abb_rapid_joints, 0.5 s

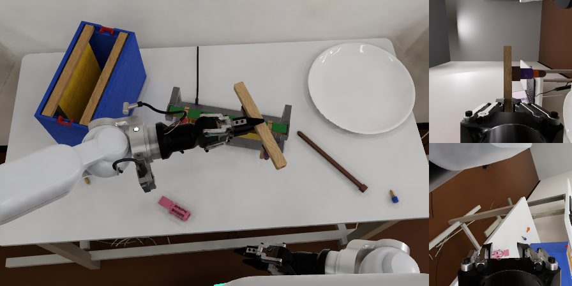R joints -94 54 30 127 -44 45 -42, 240 -38 181, 21 82 -53, 35 44 83, 45. L joints -17 -39 76 -101 27 -24 -28, 453 -64 389, 18 -98 1, 0 -1 -100, 14. Camera 108 26 1081, 40 -1 -91, -2 -100 0
T_ROB_R: MoveAbsJ [-93.6,54.2,29.8,127.3,-44.2,45.2,-42.4], vmax, fine, tool0;
T_ROB_R: g_MoveTo 45.4;
T_ROB_L: MoveAbsJ [-17.0,-38.7,76.0,-101.1,26.9,-24.2,-27.7], vmax, fine, tool0;
T_ROB_L: g_MoveTo 13.9;

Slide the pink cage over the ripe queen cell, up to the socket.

T_ROB_R: MoveAbsJ [-90.5,49.4,24.3,127.6,-50.3,42.4,-36.7], vmax, fine, tool0;
T_ROB_R: g_MoveTo 45.6;
T_ROB_L: MoveAbsJ [-17.1,-37.6,76.0,-101.8,26.6,-23.8,-27.5], vmax, fine, tool0;
T_ROB_L: g_MoveTo 0.0;
